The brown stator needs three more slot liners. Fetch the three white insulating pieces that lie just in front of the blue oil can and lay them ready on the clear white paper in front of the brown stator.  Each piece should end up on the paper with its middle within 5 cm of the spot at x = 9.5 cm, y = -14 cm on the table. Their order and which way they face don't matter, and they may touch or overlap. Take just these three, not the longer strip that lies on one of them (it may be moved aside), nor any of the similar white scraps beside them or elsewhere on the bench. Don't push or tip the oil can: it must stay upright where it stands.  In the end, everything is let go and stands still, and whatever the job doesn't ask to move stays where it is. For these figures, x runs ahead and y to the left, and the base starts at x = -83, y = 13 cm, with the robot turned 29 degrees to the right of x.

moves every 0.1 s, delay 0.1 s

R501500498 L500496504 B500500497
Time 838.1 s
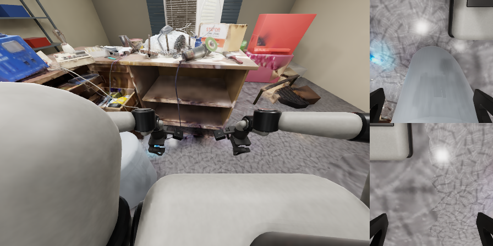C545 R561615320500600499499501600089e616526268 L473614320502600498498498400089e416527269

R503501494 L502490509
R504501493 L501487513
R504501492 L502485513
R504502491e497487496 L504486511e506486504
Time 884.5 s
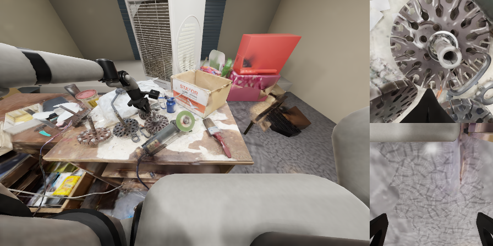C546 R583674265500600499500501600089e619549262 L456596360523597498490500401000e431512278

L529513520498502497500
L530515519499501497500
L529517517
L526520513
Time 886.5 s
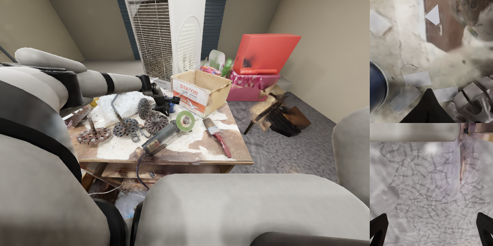C546 R583674265500600499500501600089e619549262 L478613372527596495487498401000e441526295

L500499502
L500499502
L501499502
hold
hold
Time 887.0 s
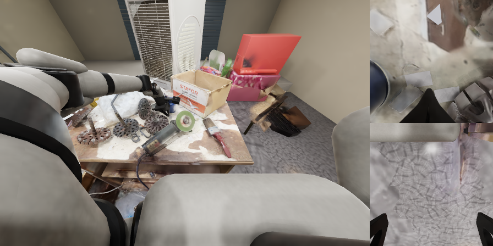C546 R583674265500600499500501600089e619549262 L478613372527596495488498401000e441526296

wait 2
L500503500500503499500
L500507500500506499500
L500510498500504499500
L502510497
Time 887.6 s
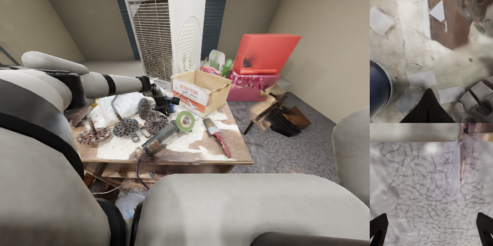C546 R583674265500600499500501600089e619549262 L477616373527596495485499401000e441528296

L502507498
L502506499
L500505499
L500504499
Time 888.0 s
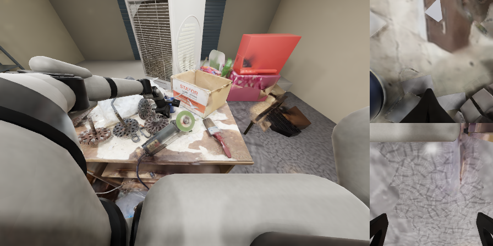C546 R583674265500600499500501600089e619549262 L478618372527596495484499401000e441529297

L503504498
L506504498
L509503497
L511503497
L515503495
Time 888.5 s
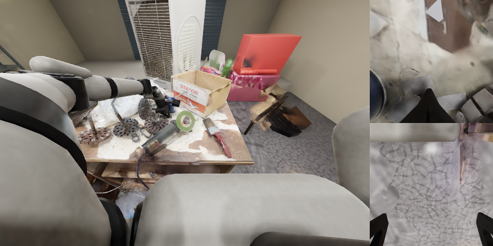C546 R583674265500600499500501600089e619549262 L478618373527596496485500401000e442529297

L519503494
L522503491
L524503489498503499500
L522504489498503499500
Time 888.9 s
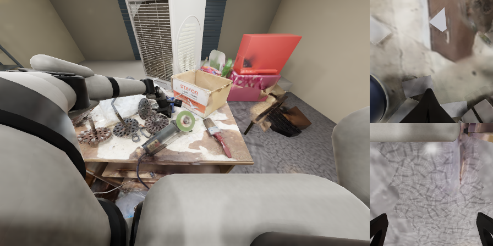C546 R583674265500600499500501600089e619549262 L482618372526596497486501401000e442528297

L519503489498502499500
L512496491
L509489492
L505489498500497504514
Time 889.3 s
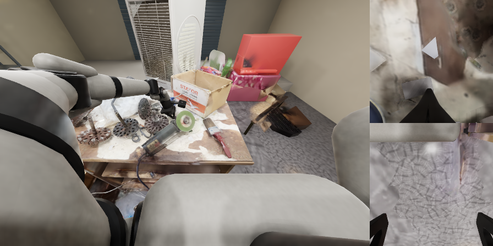C546 R583674265500600499500501600089e619549262 L487617370527596495484500401000e444527297

L502491503501492509514
L504494504501490511532
L508494503501491510521
L506495502500490511517
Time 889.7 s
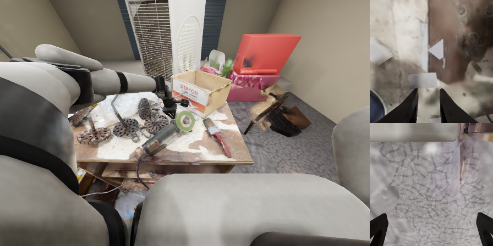C546 R583674265500600499500501600089e619549262 L487615371514599499498499400032e448525299

L505495502499489512507
L506495502500494507500
L505495502500497503500
L501496502500497503500
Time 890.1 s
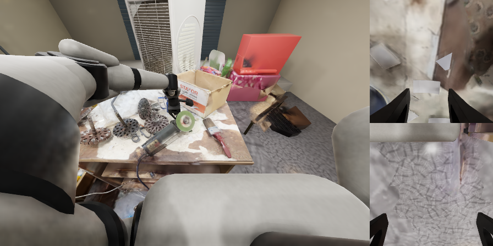C546 R583674265500600499500501600089e619549262 L489614372503600499508499400038e454524302

L499496503500497503500
L503496501
L501497501
L499497501
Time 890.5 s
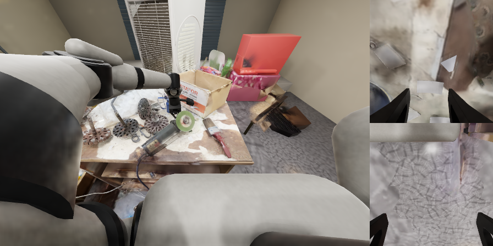C546 R583674265500600499500501600089e619549262 L489614373501600500511500401038e455524302

L499498500
L499498499
L499497500
L499498500
hold
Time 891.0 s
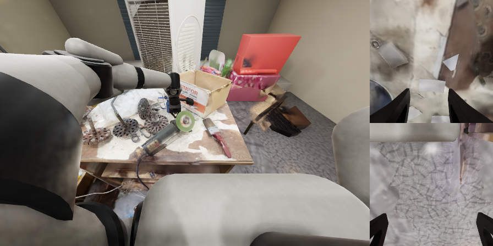C546 R583674265500600499500501600089e619549262 L489613373501600500511500401038e455524302

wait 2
L500501499
L499503499
L500505499
L500506499
L500506499
L500507499
L501507500
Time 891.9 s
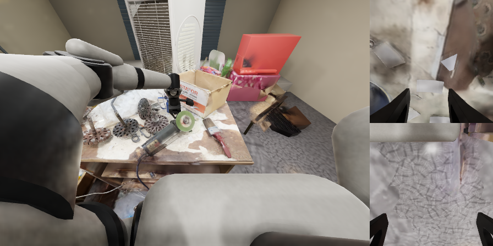C546 R583674265500600499500501600089e619549262 L489615373500600499511499401038e455524302

L501507500
L501508500
L501508500
L501508500
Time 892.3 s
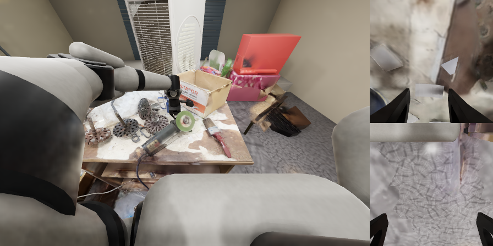C546 R583674265500600499500501600089e619549262 L489617372500600499511499401038e455525303

L501506500
L501506501
L501507501
L501507500
